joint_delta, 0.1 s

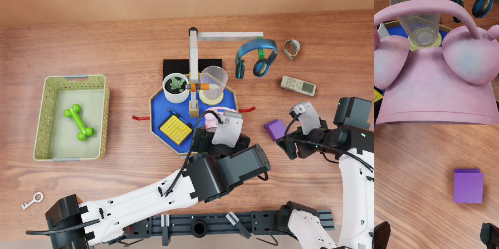R joints -19 67 53 -62 -25 -41, 234 -257 161, 36 32 -88, 46 -88 -14, 81. L joints -70 88 74 -45 -43 -44, 234 -52 227, 77 -11 -63, -20 -98 -7, 84. Camera 33 31 895, 32 0 -95, -2 -100 -1

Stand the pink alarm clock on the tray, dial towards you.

R464522461556543435499 L486591599423419406459
